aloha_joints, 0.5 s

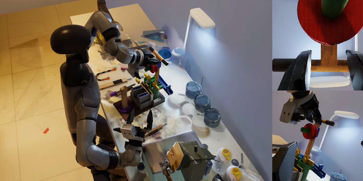R joints 20 -68 14 -2 85 -70 66, 182 -200 217, 49 78 40, 71 -62 34, 69. L joints -147 36 -113 -24 10 28 -72, 326 24 254, 84 19 -50, -22 98 1, 35. Camera -43 -771 1028, 22 63 -75, 94 -33 0
[-2.562, 0.628, -1.974, -0.421, 0.171, 0.487, -1.262, 0.43, 0.352, -1.186, 0.240, -0.035, 1.485, -1.221, 1.153, 0.85]

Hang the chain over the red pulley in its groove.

[-2.717, 0.952, -1.922, -0.469, -0.046, 0.101, -1.287, 0.43, 0.352, -1.186, 0.240, -0.035, 1.485, -1.221, 1.153, 0.86]
